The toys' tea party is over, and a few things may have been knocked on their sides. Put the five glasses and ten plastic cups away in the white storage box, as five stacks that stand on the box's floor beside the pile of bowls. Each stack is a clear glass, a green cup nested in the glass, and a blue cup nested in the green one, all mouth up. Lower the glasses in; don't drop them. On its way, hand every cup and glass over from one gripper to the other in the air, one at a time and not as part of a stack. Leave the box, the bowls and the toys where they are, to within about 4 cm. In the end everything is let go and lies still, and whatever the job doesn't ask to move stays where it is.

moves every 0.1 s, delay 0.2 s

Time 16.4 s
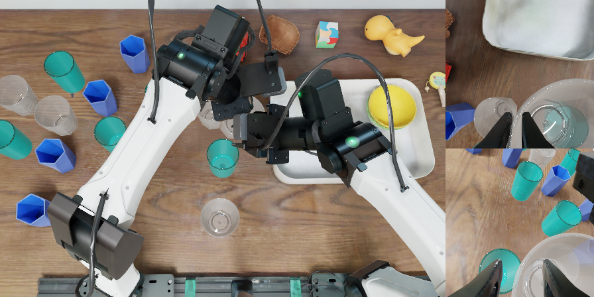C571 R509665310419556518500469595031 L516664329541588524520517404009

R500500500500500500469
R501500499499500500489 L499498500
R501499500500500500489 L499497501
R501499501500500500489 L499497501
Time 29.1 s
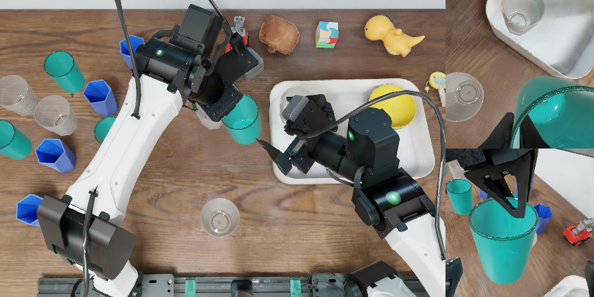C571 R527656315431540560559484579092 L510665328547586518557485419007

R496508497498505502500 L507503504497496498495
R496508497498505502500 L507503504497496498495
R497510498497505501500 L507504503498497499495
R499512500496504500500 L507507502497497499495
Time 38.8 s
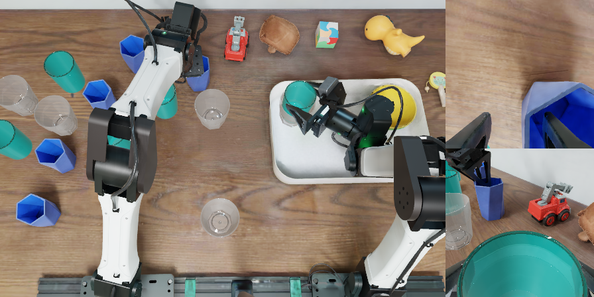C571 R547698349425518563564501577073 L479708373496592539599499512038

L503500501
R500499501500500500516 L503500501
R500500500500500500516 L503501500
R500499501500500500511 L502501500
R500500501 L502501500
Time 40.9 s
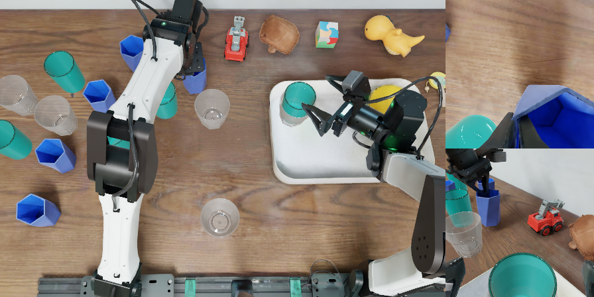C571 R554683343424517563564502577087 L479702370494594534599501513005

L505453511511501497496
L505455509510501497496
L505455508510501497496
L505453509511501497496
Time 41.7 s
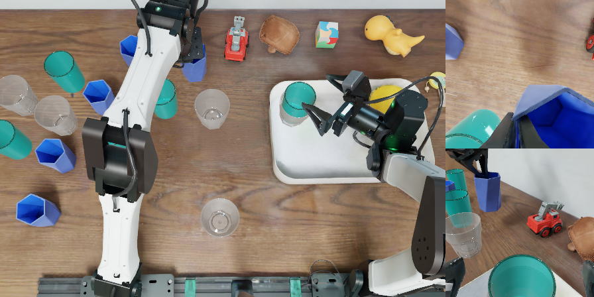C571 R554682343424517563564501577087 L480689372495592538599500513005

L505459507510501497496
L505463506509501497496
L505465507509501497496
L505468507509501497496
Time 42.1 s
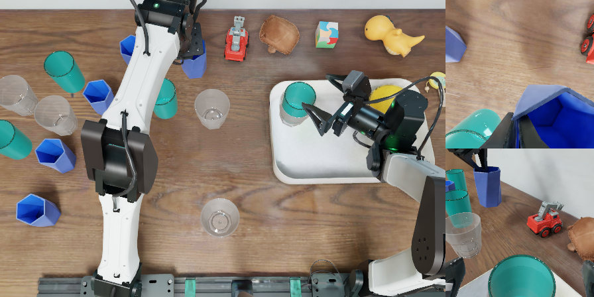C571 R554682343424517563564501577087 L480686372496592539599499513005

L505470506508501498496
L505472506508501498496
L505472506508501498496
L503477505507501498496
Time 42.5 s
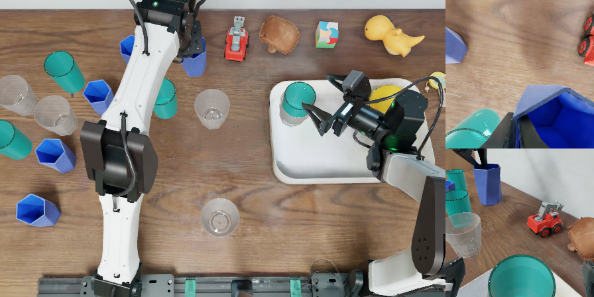C571 R554682343424517563564501577087 L480684372496592540599499513005

L502480504506501498496
L501483502505501498496
L501487501503501499496
L500494500
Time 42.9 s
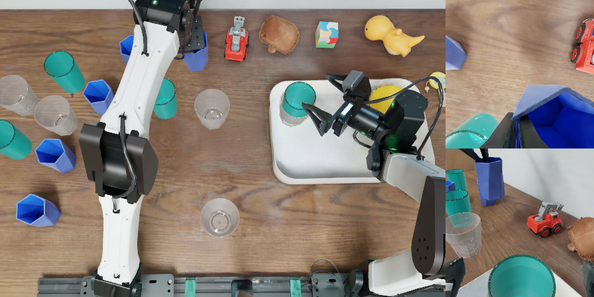C571 R554682343424517563564501577087 L481680373497590544599497512005

hold
L500505498
L500505498
L500505498
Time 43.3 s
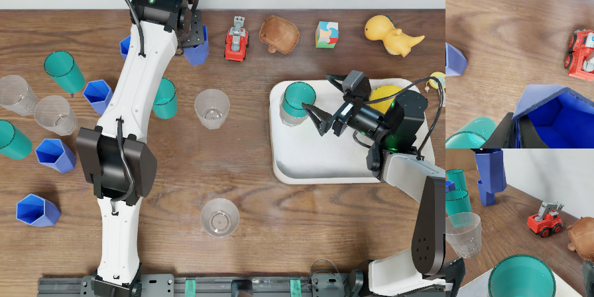C571 R554682343424517563564501577087 L481677374498588547599496512005

L499504499
L499504499
L499504500
L500504500
L500503500
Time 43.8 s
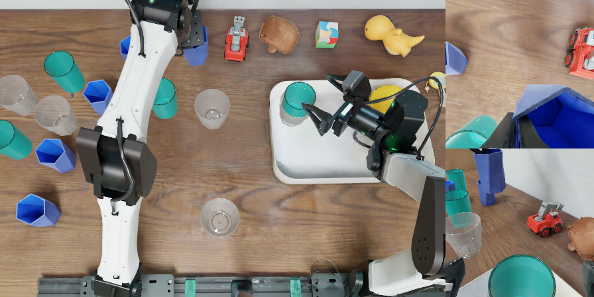C571 R554682343424517563564501577087 L481677374498588547599497512005

L500504500
R490494493500496500500 L507499487499506501496
R480488486500491499500 L514496475499513501496
R478487485500490499500 L517492472500515501496
R472484482502487499500 L522483469502518501496
R470483481502486500500 L523482466502520501496
R473483483502487500500 L520488470501518502496
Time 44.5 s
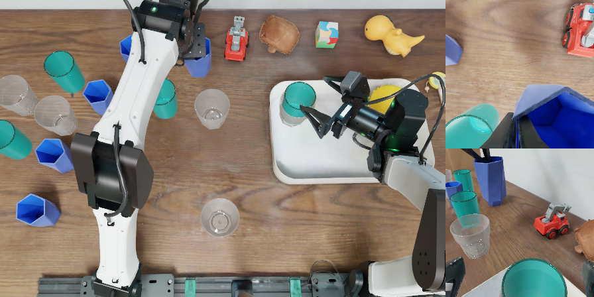C571 R551679340422518560561502579087 L484677367501590544600498501005

R473480482502486500500 L521489470500519502496
R471479481502485500500 L521491467500520502496
R473477484504486500500 L519493470500518501496
R473475484505486500500 L520490468500519501496
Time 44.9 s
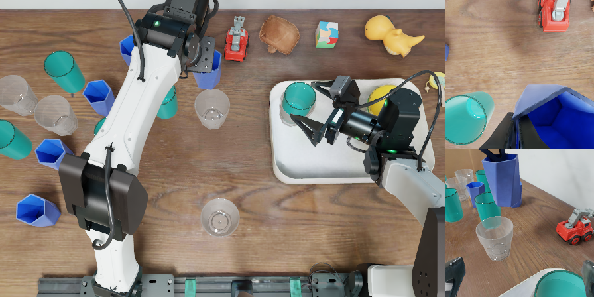C571 R544676334416520551553503585087 L490673357508590544599500483005

R472475482504485500500 L521489466500520502496
R474477484504487500500 L519492469500518502496
R473475484505486500500 L520493467500518502496
R474476484504486500500 L518494468499518502496
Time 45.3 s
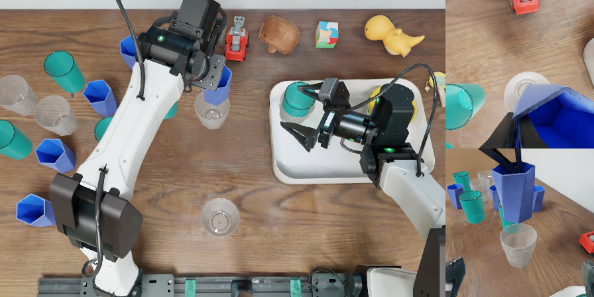C571 R538672330412520542544503590087 L495670348514590542594501467005

R475477484503487501500 L517495468499517502496
R482480489504490501500 L513497479500512501496
R484483490503491501500 L510498481499510500496
R485485490502491501500 L509500482499510501496
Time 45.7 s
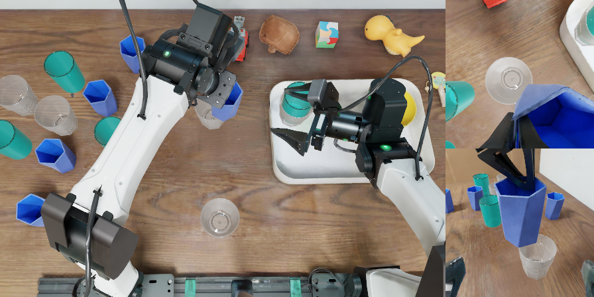C571 R531667324407520532533501594087 L501666338520590539586503449005

R484484490503491501500 L509500481498509501496
R485483491503492501500 L509499483499509501496
R487484492503493501500 L508499486499507500496
R488486492502493501500 L507499487499506500496
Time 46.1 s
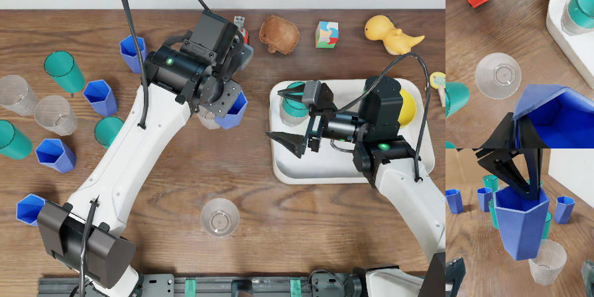C571 R528665322406521528529501596087 L503666334522590537582504442005

R489487493502493501500 L506500487499506500496
R488486493502493501500 L506500487499506500496
R488486493503493502500 L506500488499506500496
R490487494502494502500 L505501490499504500496
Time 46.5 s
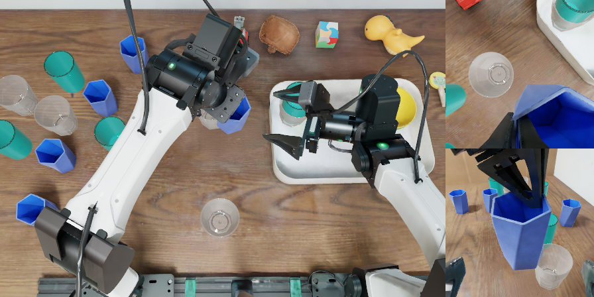C571 R526664320405521524525501597087 L505664330524590535578504437005

R492489495502495502500 L503502493
R493489497502496501500 L502503494
R493489497502496501500 L502503495
R494490497502496501500 L502503495
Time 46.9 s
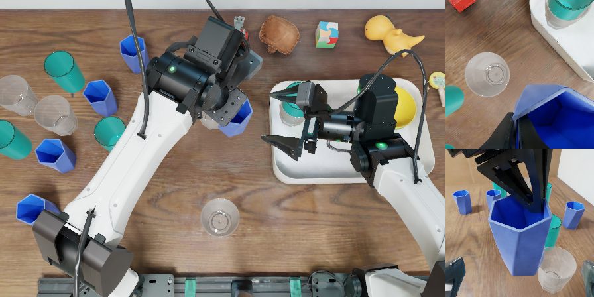C571 R525663320405521523523501597087 L506664329525590535576504435005

R494490497502496501500 L502503495
R495493497501496501500 L502502496
R497496498 L501501498
R498498499
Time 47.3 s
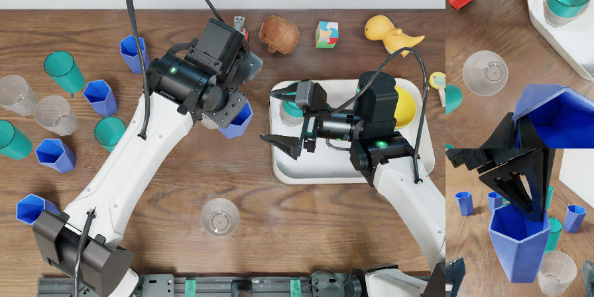C571 R524661319404520521521499598087 L506665328525591534575504434005

hold
hold
R500502501
R500502501
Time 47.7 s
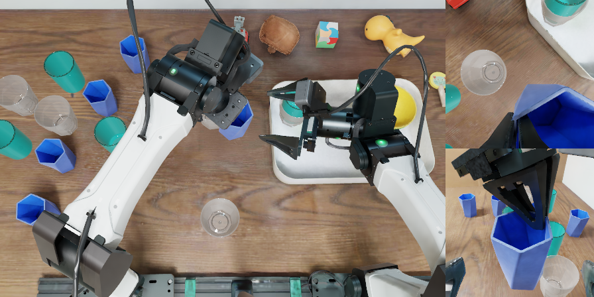C571 R523660319404519519519499598087 L506665328525591533575503434005

R500502501
R500502501
R500502501
R500502501
R500502501
R491506502502501503500
R483510503504501505500
R475519502498501505500
R473527503490503503500
R470524507489504501500
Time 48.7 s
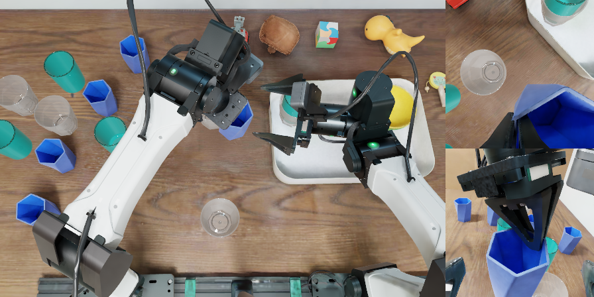C571 R518657319402512518517486598087 L506665328525591533575503434005

R469519509490505500500
R481514509492506500500
R492506510496506500500
R500501509498506500500
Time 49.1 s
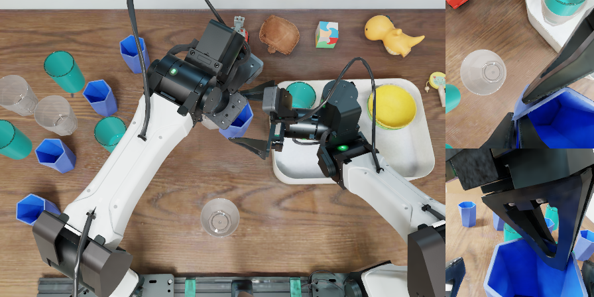C571 R508662319402511515514491599087 L506665328525591533575503434005

R501500507499505500500
R501500506499504500500
R501500505498504500500
R501500504499503501500
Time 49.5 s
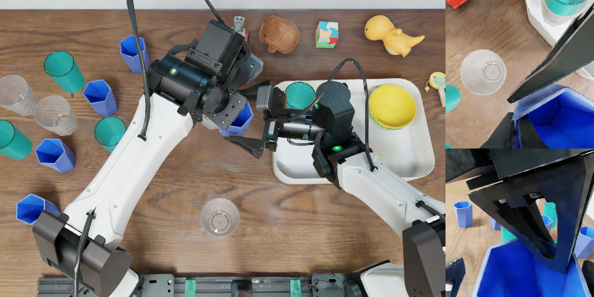C571 R506664320402512518517494598087 L506665328525591533575503434005

R501500503
R501502501499501500463
R501504500498500499463
R500504499499500499482
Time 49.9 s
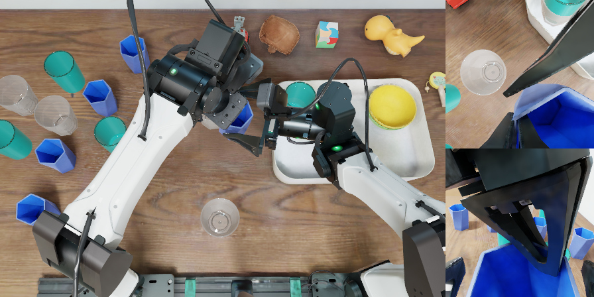C571 R506663321403511520519494598078 L506665328525591533575503434005

R500503499499500499491
R500503499499500499491
R500503499499500500491
R500502500 L500499500500500500518
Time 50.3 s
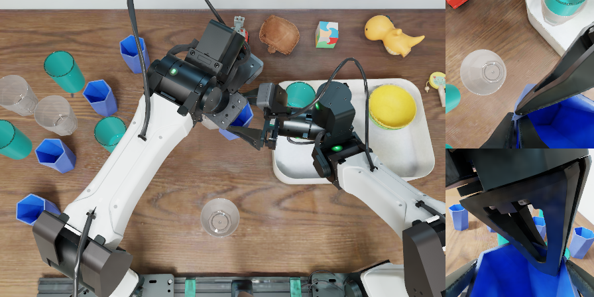C571 R506663321403511520520494598060 L506665328525591533575503434005

R501503500 L500498500500500500518
R501502500 L500498500500500500513
L500498500
R512501507501504499490 L493484497
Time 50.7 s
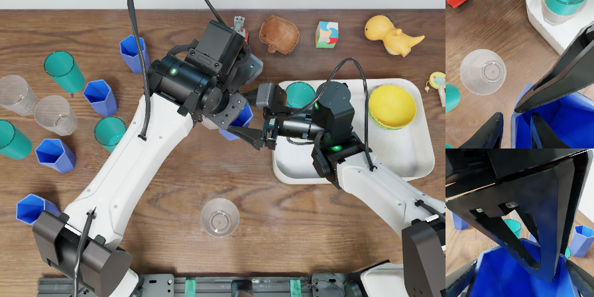C571 R506664322403511520520494598060 L506665328525591533575503434021

R523501514503508498490 L487471494
R526500517504509497490 L486465496
R534497521507512496490 L481473503503502497500
R537493523509513496490 L474485508502504497500
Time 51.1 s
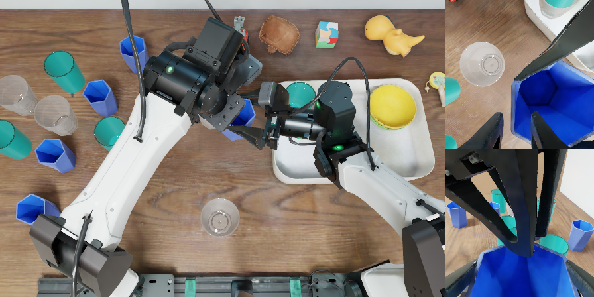C571 R509666323404513523523497597060 L505661325525592531574503433021

R529489517510510497490 L479494508500504498500
R528487515511510497490 L487508514500510497500
R528488515511510497490 L493519520500515495500
R530488516510510497490 L493527523499515495500
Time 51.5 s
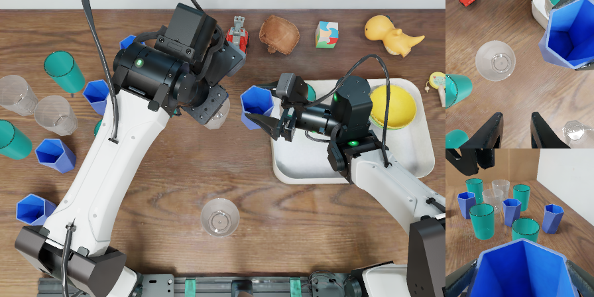C571 R518668330408517535535495594060 L498656326528591532573502431021

R531490516509510496490 L494541522496517496517
R531490516509510496490 L497549525495519495517
R531487516510511496490 L496551525494519495508
R531486517511511496490 L496551525494519495500
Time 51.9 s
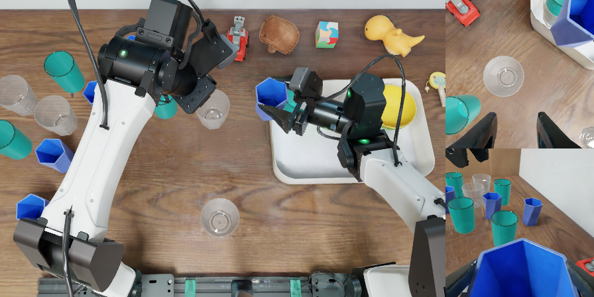C571 R526669336413519545544490589060 L496659334538587532562501422034

R531486517511511495490 L497549525496520494500
R531486517510511495490 L497546526497519493500
R528487516510509496490 L496543527498519492500
R526488515510508496490 L497539530500519492500
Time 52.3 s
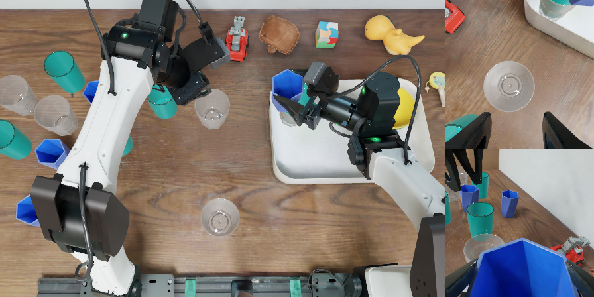C571 R535669341419520555553485583060 L495673341546586520548495412038

R523490514509507496490 L497536529500519492500
R519494512508506496490 L498536523500516492500
R515497510507505497490 L499534519500513493500
R512499509506504498490 L499529515500510494500
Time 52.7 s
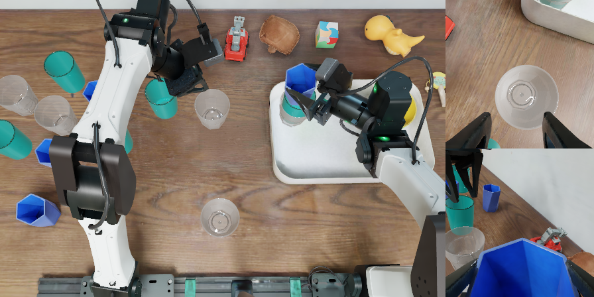C571 R542669344425521562559481578060 L494684350554583510531492405038

R511502507505503498490 L499525513499508495500
R509505504504502498490 L500523509498505496500
R508506502503502498490 L501522506498503497500
R507506501503501498490 L501521504497501497500
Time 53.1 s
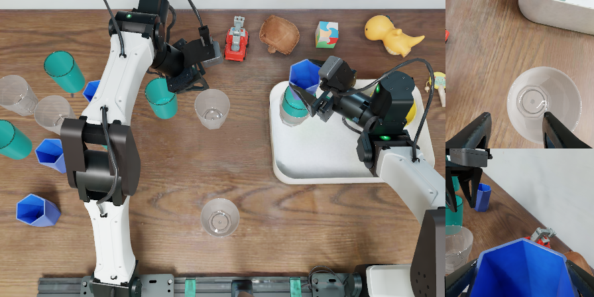C571 R544669347427519565561477576060 L495691354559581506520492402038

R507504502503501499490 L502521503497501498500
R506504502503501499490 L502524501495501498500
R506505501 L502527500495500498500
R506504501 L502527500495500498500
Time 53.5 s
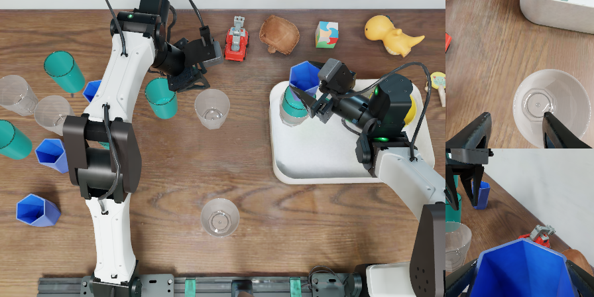C571 R544671347427519566562476575060 L495692355560580506518494402038

R506502501 L501525497494500499500
R506500501 L501523496493500499500
R506499501 L501522496493500499500
R506499501 L501522496493500499500
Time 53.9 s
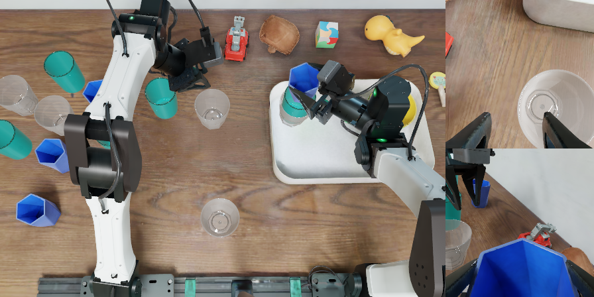C571 R544673347427519566562476575060 L495693356560579507518496402038

R506499501 L501522496493500499500
R505500501 L501522496493500499500
R502500500 L500519496494500499500
L500511497496500499500
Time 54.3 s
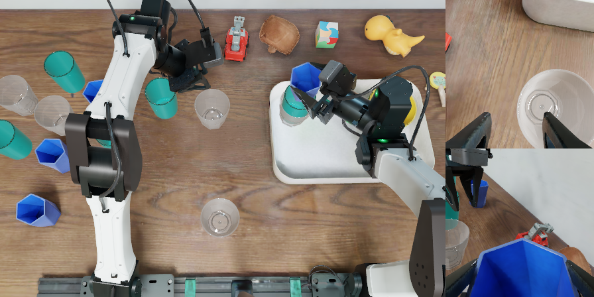C571 R545673347428518567562475574060 L496695356560579506517494402038

L500503498
hold
hold
hold
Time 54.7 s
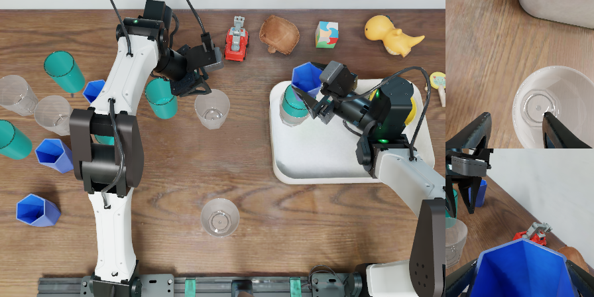C571 R545673347428518567562474574060 L496699355561579503517490402038

hold
R498503500 L501509500
R496505499501498500490 L504518499
R496510499 L507522499
R496513499 L510520499
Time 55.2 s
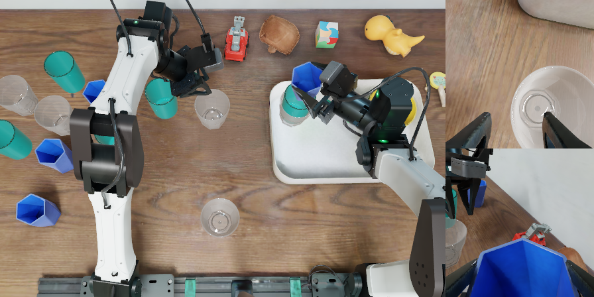C571 R545673347428517567562473574060 L496700355561579502517490402038

R495511498 L513517499
R495508497 L514516499
R493504494 L510511499
R491502492 L506506500
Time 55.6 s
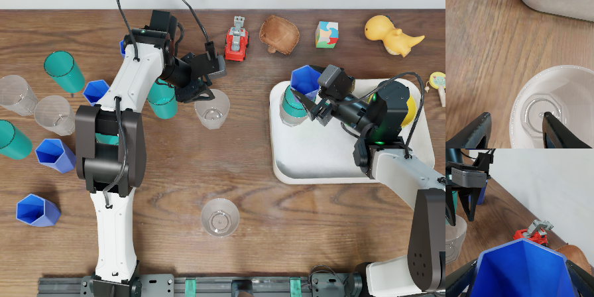C571 R545676347428517567562473574060 L498706355562579503516491402038

R491502492498499501490 L503503501
R491501493497500502490 L502502502
R494502496493500505490 L502502502
R499503500490501507490 L502502502
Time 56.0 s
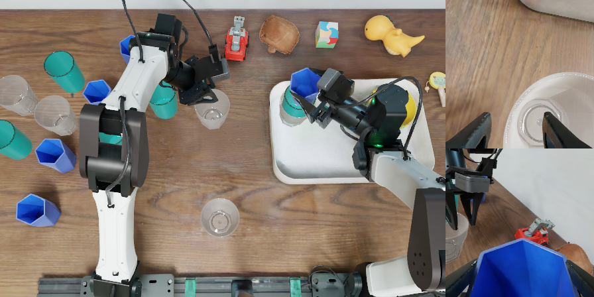C571 R545677346428517567562473574060 L500708354562579502516489402038

R503502506488501510490 L502502501
R505503509487500511490 L502501500
R507503513485500513490
R507499514486500513490
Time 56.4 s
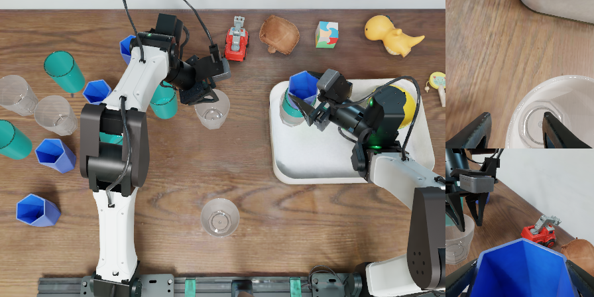C571 R545679346427518566563482575060 L500708354562579502517489402038

R504495511490499510490 L499501501500500501463
R501493507494499507490 L499500501501500501463
R499492504497499504490 L499500501501500500486
R499492504499499503490 L499500500500500500491
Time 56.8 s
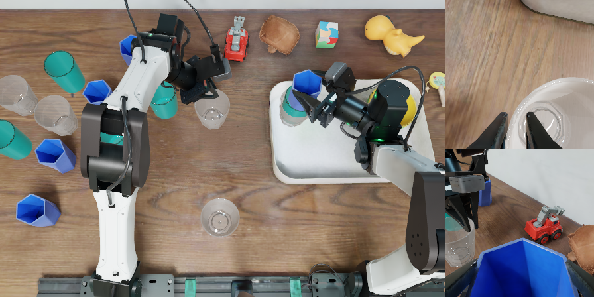C571 R547682348426519564565497576060 L501708355561579502517489402013

R499492505 L499500500500500500491
R499492505 L499500500500500500491
R499494504 L498487500
R500497502 L497475501
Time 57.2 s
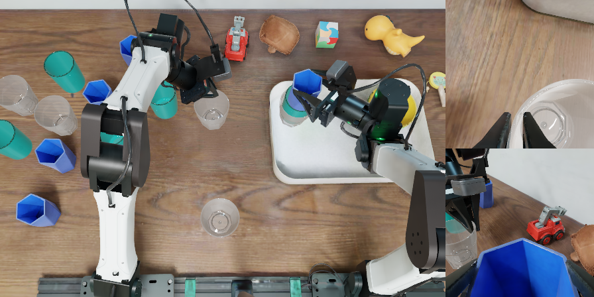C571 R547681349425518563564500577060 L501708355561579503517490402011

L497460503502499500491
L500445510507499498491
L501439512509499496491
L501445511509500496491
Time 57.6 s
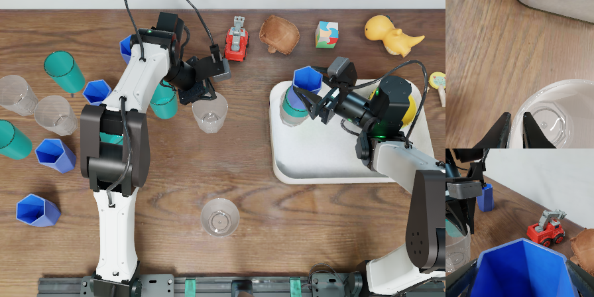C571 R547680349424518563564501577060 L500706352559581499518485403011

L501445509510500495491
L502445508510500495491
L502445506510500495491
L502444507511500495491
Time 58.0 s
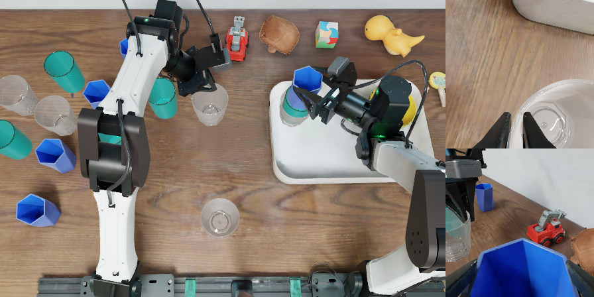C571 R547680350424518563564501577060 L500699354559581500518486403011

L502446506511500495491
L502447505511500495491
L502448504510500495491
L501448504510500495491
